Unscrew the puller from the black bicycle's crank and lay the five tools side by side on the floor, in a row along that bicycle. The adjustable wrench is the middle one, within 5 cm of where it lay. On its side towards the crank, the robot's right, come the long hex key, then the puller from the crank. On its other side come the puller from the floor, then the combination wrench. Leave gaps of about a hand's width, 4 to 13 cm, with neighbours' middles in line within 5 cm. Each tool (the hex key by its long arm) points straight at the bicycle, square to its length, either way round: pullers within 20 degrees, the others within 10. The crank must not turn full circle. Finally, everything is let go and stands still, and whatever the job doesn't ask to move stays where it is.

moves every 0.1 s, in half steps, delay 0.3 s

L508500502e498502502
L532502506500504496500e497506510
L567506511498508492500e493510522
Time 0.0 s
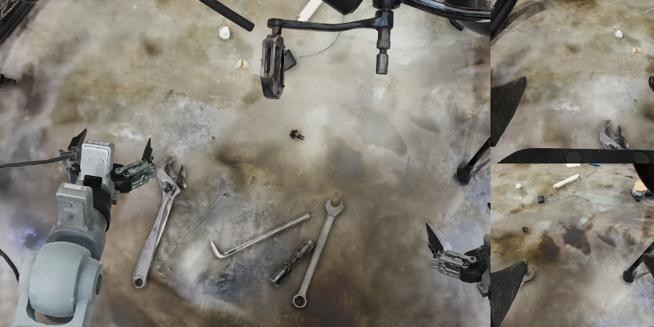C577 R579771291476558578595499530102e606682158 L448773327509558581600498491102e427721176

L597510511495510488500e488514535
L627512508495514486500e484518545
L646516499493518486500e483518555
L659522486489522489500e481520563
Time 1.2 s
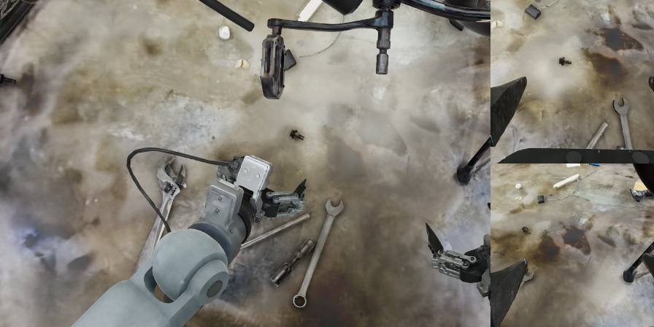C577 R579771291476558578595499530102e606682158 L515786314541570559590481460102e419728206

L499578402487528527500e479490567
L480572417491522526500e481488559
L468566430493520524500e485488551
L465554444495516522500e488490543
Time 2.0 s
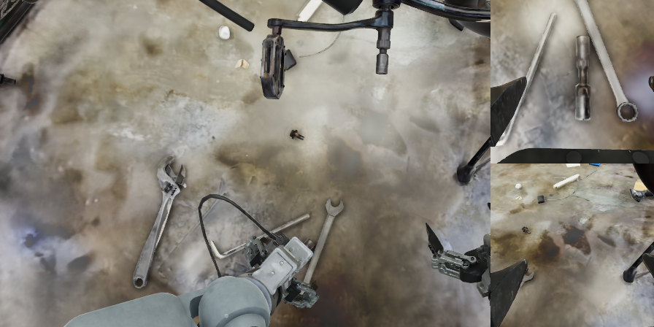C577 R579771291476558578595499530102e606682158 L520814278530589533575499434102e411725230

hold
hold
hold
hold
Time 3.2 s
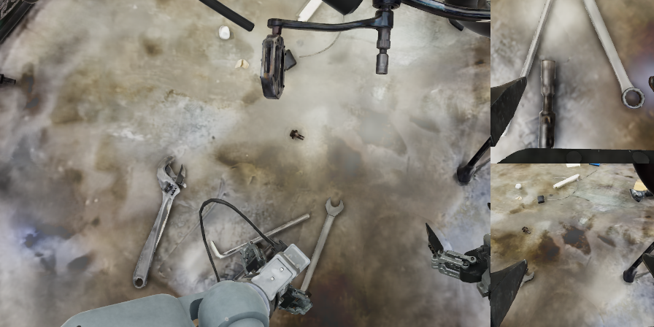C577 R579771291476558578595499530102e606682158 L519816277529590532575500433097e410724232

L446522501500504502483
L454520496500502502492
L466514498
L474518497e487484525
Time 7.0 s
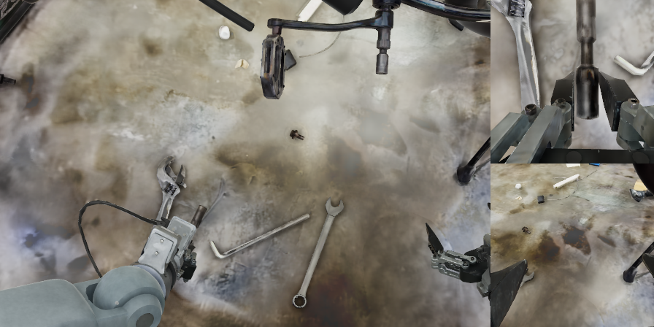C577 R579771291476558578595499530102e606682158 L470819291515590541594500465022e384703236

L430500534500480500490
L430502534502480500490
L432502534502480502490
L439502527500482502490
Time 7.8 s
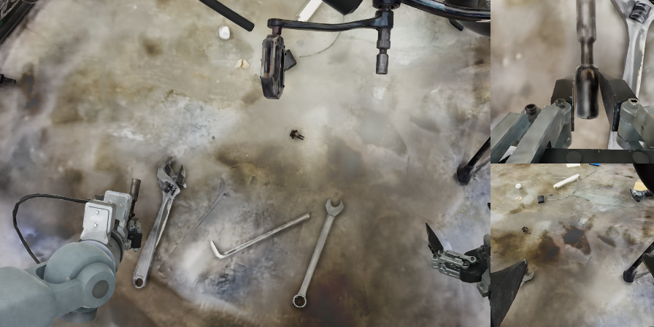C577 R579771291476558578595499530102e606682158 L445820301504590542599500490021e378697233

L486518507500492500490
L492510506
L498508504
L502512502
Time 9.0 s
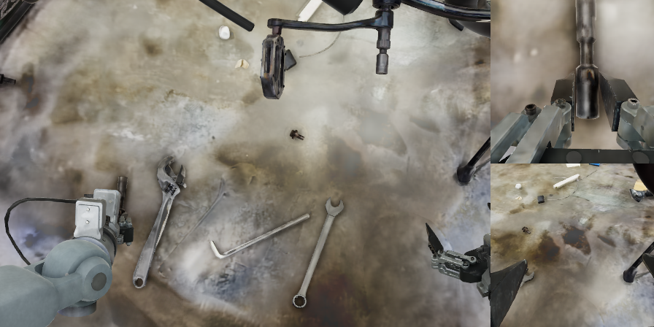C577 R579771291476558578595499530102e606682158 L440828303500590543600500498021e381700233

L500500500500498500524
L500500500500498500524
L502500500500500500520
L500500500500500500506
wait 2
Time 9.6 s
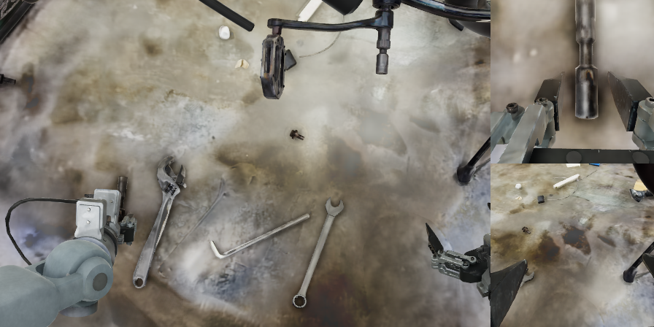C577 R579771291476558578595499530102e606682158 L440828303500590543600501498043e381700233

hold
L500478500
L500458500500502500500
L512444501500510500500
L526438503500518498500
L546452504502518498500
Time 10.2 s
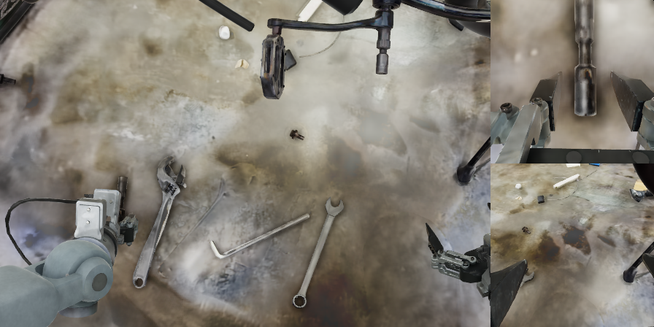C577 R579771291476558578595499530102e606682158 L440826302500590543600501498043e380699233

L556470499502516500500
L544488496500510500500
L534488498500508500500
L528490501500510500500
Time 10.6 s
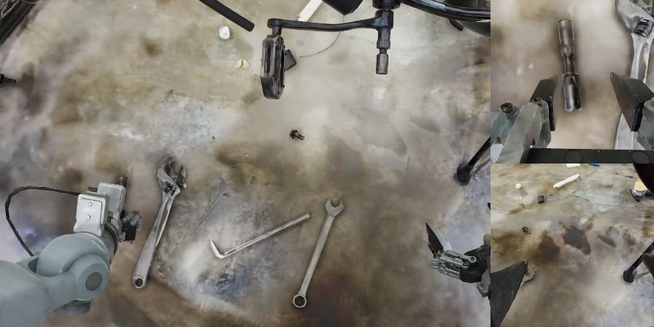C577 R579771291476558578595499530102e606682158 L447816303505590543599501487043e377695234

L536488500500510498500
L526492501500506500500
L522492499500506502500
L518494499
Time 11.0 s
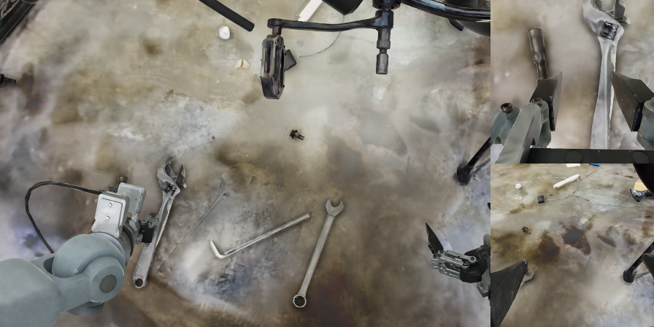C577 R579771291476558578595499530102e606682158 L454814302508590542598500481043e379697235

L516494501500504500500
L514494499500504500500
L514494499500506500500
L516496499
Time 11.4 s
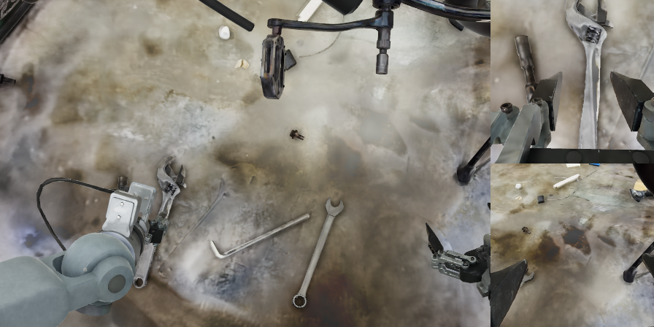C577 R579771291476558578595499530102e606682158 L458812302509590542598500479043e380698236

L512496501
L506498500
hold
hold
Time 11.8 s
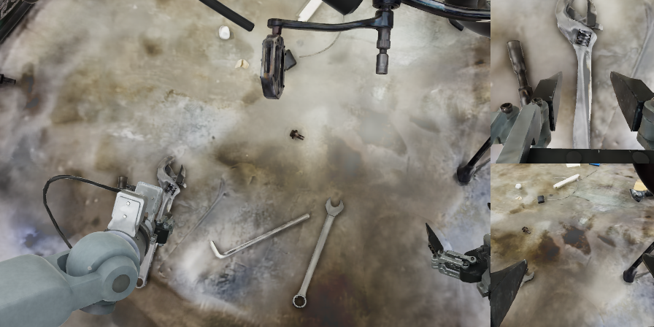C577 R579771291476558578595499530102e606682158 L460811302510590542597500476043e380698237

hold
L498520500
L498538500
L496552500
L494552498
L494542498
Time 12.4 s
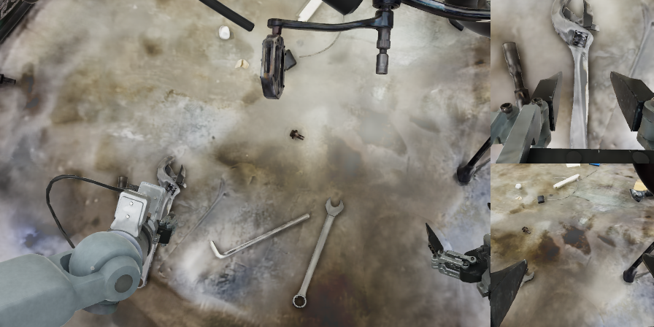C577 R579771291476558578595499530102e606682158 L461814303511590542597500475043e382700238

L494534498
L496528498
L498524496
L498520498
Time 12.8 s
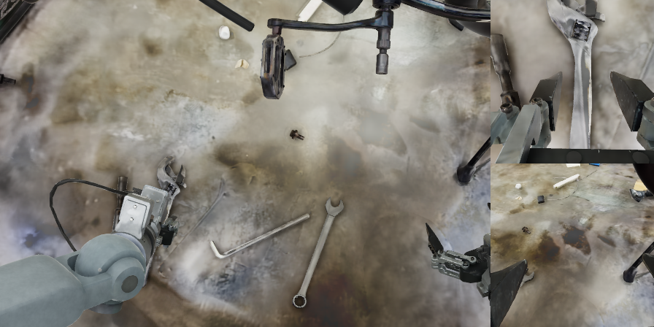C577 R579771291476558578595499530102e606682158 L461822303510590542597500476043e384703238

L498518498
L496516498
L498516498
L498514498
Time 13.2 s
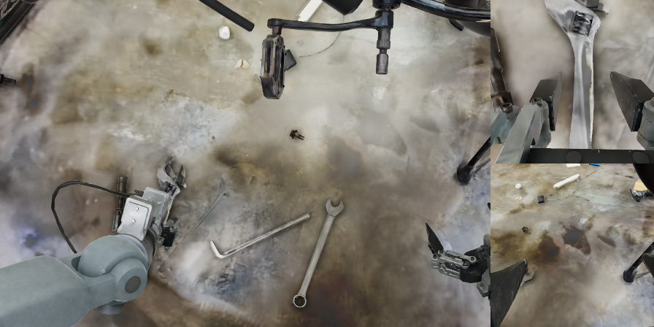C577 R579771291476558578595499530102e606682158 L461826303510590542597500476043e386705238

L498512498
L498508498
L500504498
hold
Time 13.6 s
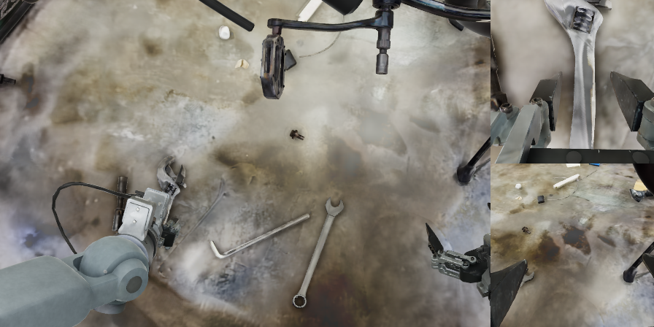C577 R579771291476558578595499530102e606682158 L461828303510590542597500476043e387706239

hold
hold
L498502498500500500460
L500500498500500500460
L500500500500500500468
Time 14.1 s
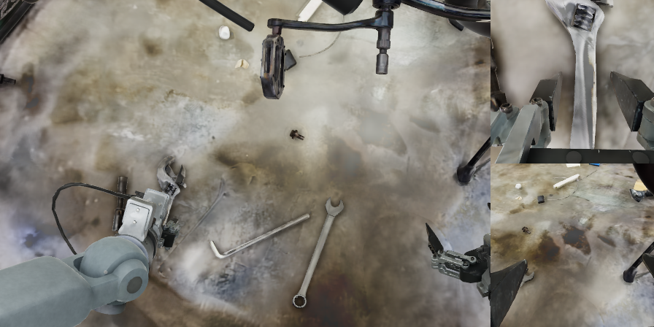C577 R579771291476558578595499530102e606682158 L461829302510590542597500476043e387706239

L500500500500500500482
L500500500500500500482
L500500500500500500482
L500484500500496500490
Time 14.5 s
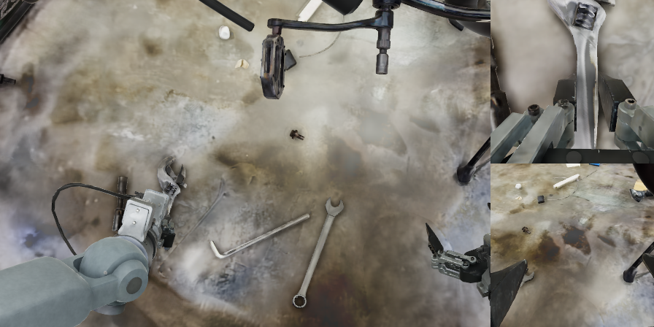C577 R579771291476558578595499530102e606682158 L461829302510590542597500476019e387706238

L502466502500490500490
L517470513502486498490
L531482524502484498490
L531492522502486498490
L523494521502490498490
L507496516502494500490
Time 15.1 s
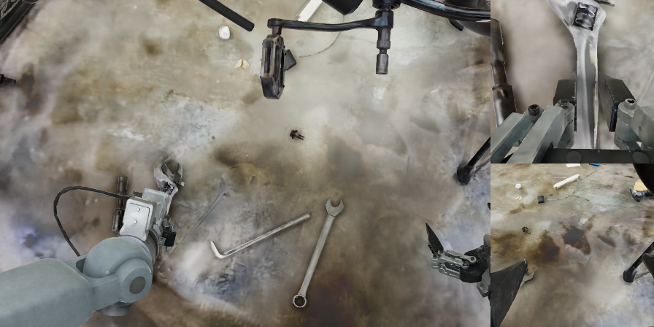C577 R579771291476558578595499530102e606682158 L462825303506591542599501484019e388707238

L503502510502496500490
L500508508500494500490
L500512508
L503510510502496500490
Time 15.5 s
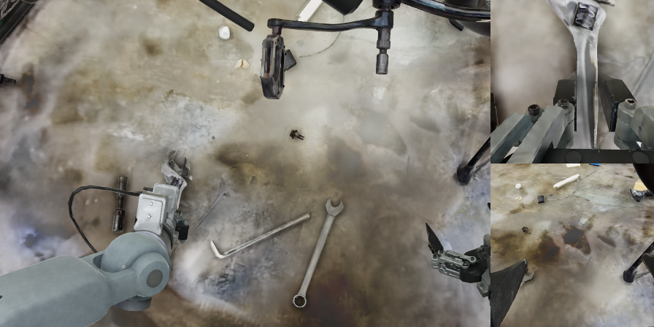C577 R579771291476558578595499530102e606682158 L465825304505590542599500488019e391709238

L500508508
L500504508
L500500508
L500498508
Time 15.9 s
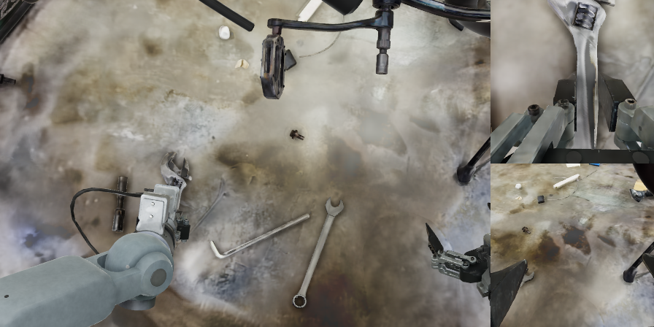C577 R579771291476558578595499530102e606682158 L465828304504591542600500491019e393711238

L500496508
L500496508
L500496506
L500498506
L500498506
L500498504
hold
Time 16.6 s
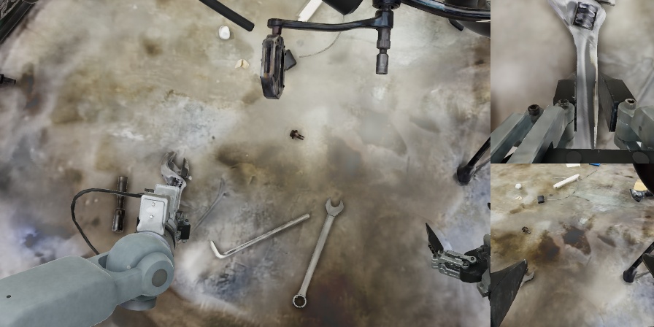C577 R579771291476558578595499530102e606682158 L465829305503590543600500491019e393711238

hold
hold
L502500500500500500526
L502500500500500500526
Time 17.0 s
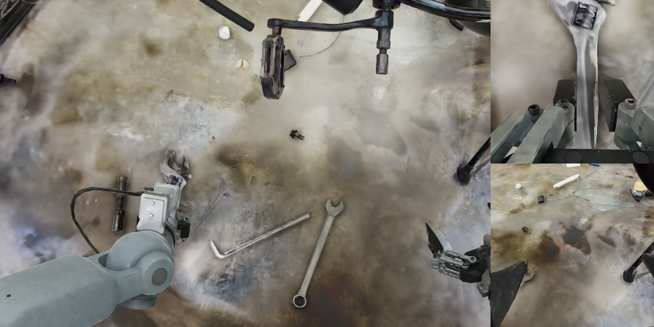C577 R579771291476558578595499530102e606682158 L465828305503590543600500491019e393711238

L502500498500500500523
L498502494500500500507
L498502494
L498504494
L498504496
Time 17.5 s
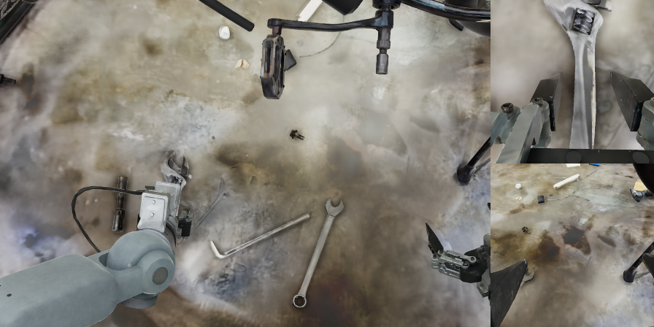C577 R579771291476558578595499530102e606682158 L465828306504590544600500492043e393711239

L500502496
L498480498498504500500
L498456498498508500500
L510444501502522500500
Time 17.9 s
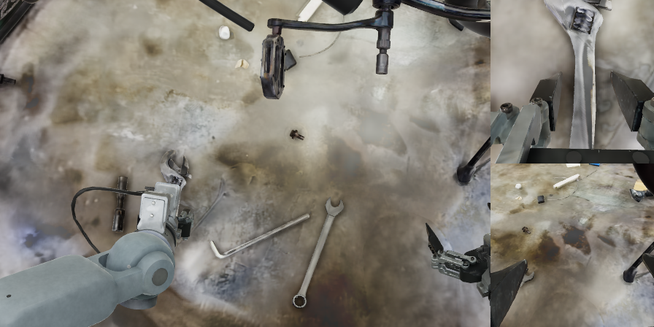C577 R579771291476558578595499530102e606682158 L465828306504590543600500491043e392710239

L526444499502534498500
L544462490500540500500
L557476487500540500500
L569484480500540498500
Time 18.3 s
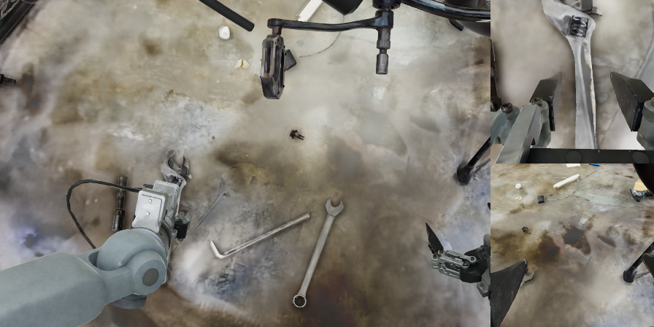C577 R579771291476558578595499530102e606682158 L466821305508590542598500480043e389707239

L567486481500538498500
L567486481500538500500
L569486480502540500500
L567486481502540498500
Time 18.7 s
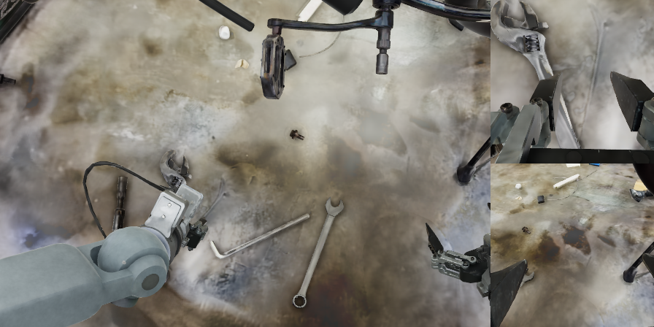C577 R579771291476558578595499530102e606682158 L479816300521590537587500451043e388704245

L563488481500538500500e519486559
L538492492500522500500e517484551
L534492494502520500500
L531494488500522500500
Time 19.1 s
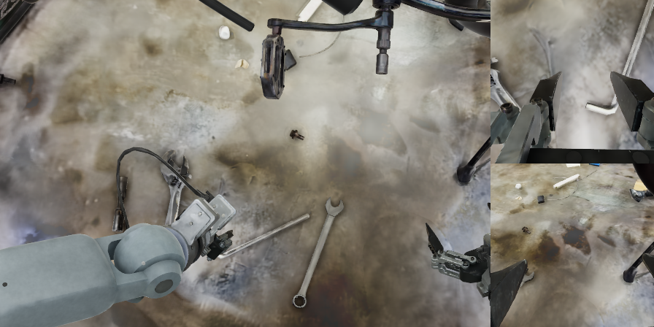C577 R579771291476558578595499530102e606682158 L491814296530590531572500431043e391703251

L538492490500522500500
L524494499502516500500e518484543
L520496497500512500500e518480545
L516498499500512502500
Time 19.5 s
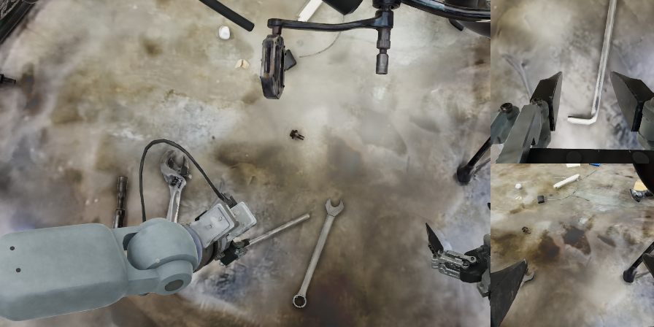C577 R579771291476558578595499530102e606682158 L500812293535590525559500419043e394701260

L516496499500510500500
L514498497502510500500
L512498497502510500500e516484531
L516498497500508500500e520480539
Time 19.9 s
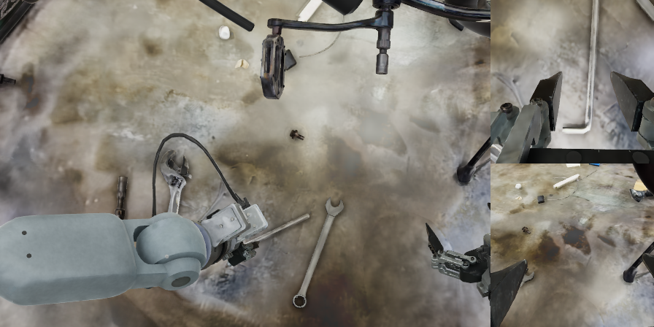C577 R579771291476558578595499530102e606682158 L504812292537590522552499415043e397698266

L512496503500508502500
L506498504
hold
hold
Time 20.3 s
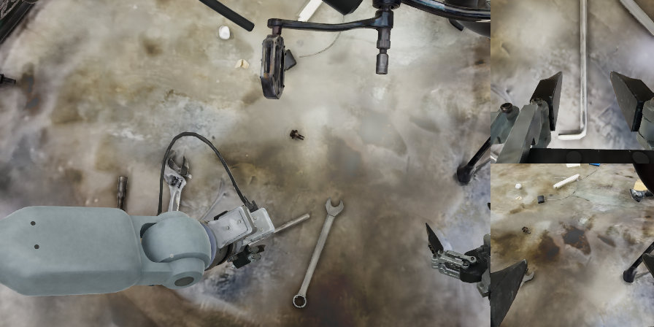C577 R579771291476558578595499530102e606682158 L507812291538590520548500412043e399696270

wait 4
L500518500
L500538498500498500500
L496552496500496500500
L494550494
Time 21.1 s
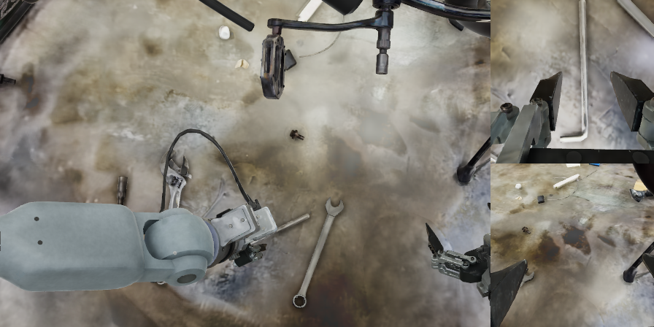C577 R579771291476558578595499530102e606682158 L507812291538590520546500411043e401697272

L494540498500496500500e518510505
L498532498e518506509
L498528500
L498522502
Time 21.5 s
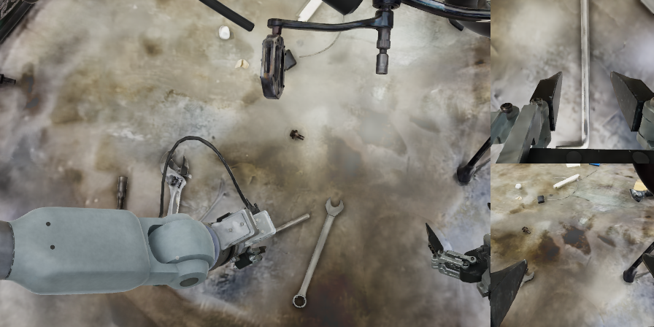C577 R579771291476558578595499530102e606682158 L507821291538590521549500413043e404700271

L498518500
L500516498
L500516498
L500514496
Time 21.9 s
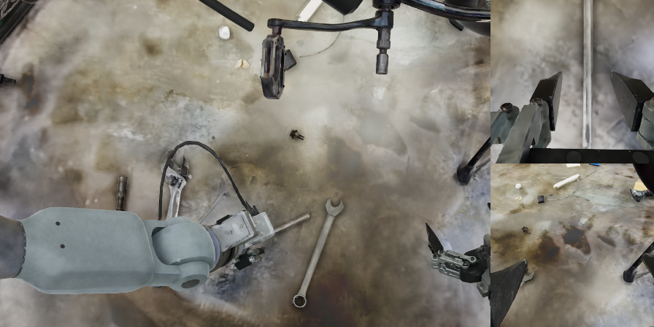C577 R579771291476558578595499530102e606682158 L507826291538590521549500413043e406701272

L500512498
L500510498
L500506498
hold
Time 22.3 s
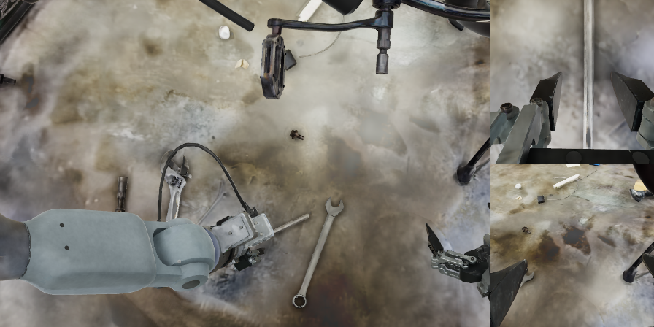C577 R579771291476558578595499530102e606682158 L506828291538590521549500413043e407702272

hold
hold
hold
hold
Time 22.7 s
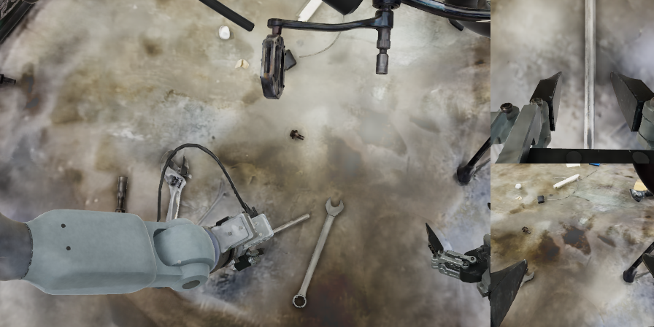C577 R579771291476558578595499530102e606682158 L506829291538590521549500413043e408702272

L500500500500500500460
L500500500500500500460
L500500500500500500468
L500500500500500500488
L500500500500500500492
L500500500500500500492
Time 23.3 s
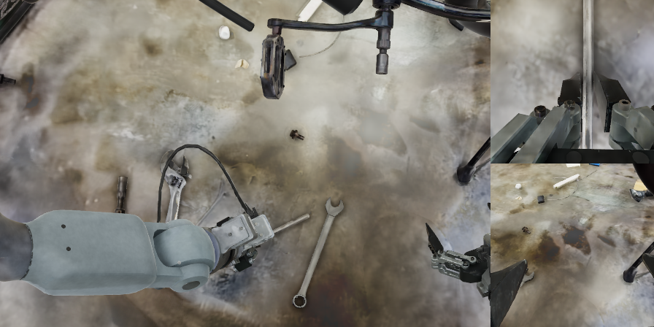C577 R579771291476558578595499530102e606682158 L507829291538590521549500413009e408702271

L500500500500500500492
L500484500500496500492
L500466500500492500492
L504458502500480500492
L508460504500468498492
L508466498500464498492
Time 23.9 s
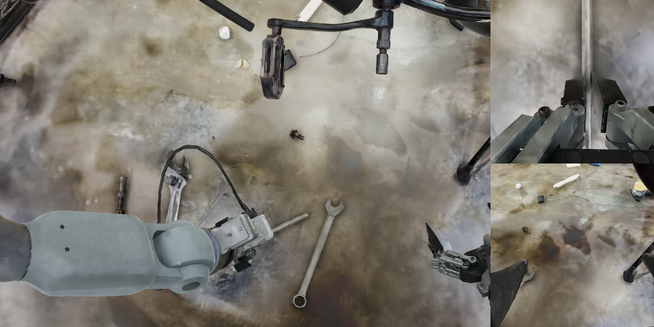C577 R579771291476558578595499530102e606682158 L505827290536590522551500414009e407703270

L504470496500464498492
L502474502500464496492
L496482506500464496492
L489492513500464498492
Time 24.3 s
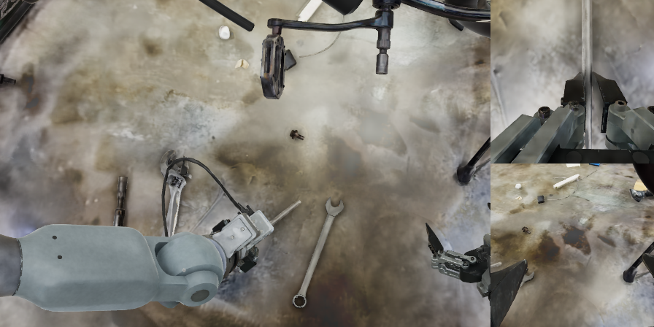C577 R579771291476558578595499530102e606682158 L505821292530591530568502427009e404705266

L487496515500464498492
L485500517500464498492
L483502517500462498492
L481506519500462500492
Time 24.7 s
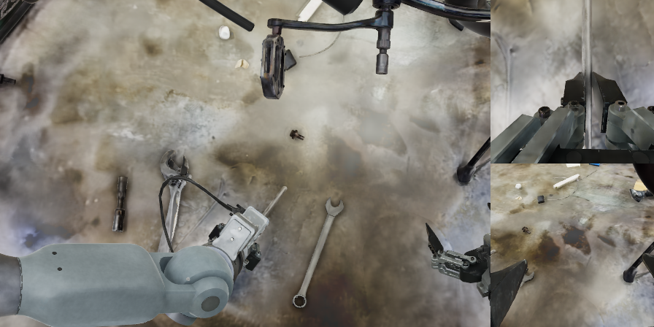C577 R579771291476558578595499530102e606682158 L501819294521590538586501450009e404709259

L483508517500464500492
L489514513500464498492
L490520509500462498492
L496522504500466500492
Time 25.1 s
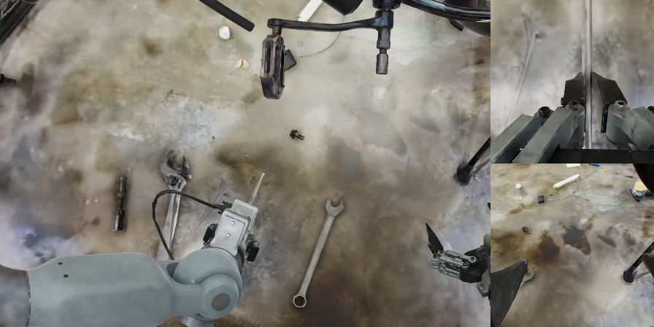C577 R579771291476558578595499530102e606682158 L497820297511590542596501474009e406714255

L500522502500472500492
L500516502500482500492
L498512502500492500492
L498512504
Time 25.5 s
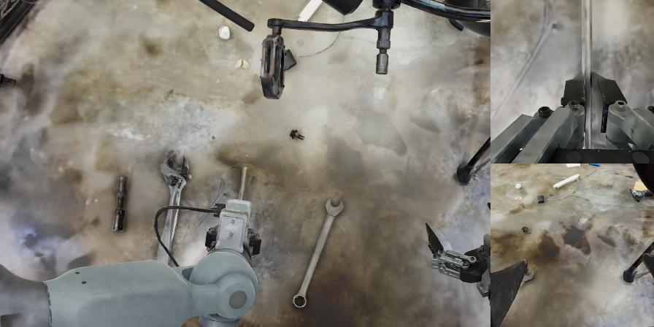C577 R579771291476558578595499530102e606682158 L495824298502590543600500495009e411718251

L500514504
L502512502
L502508502
L502506502
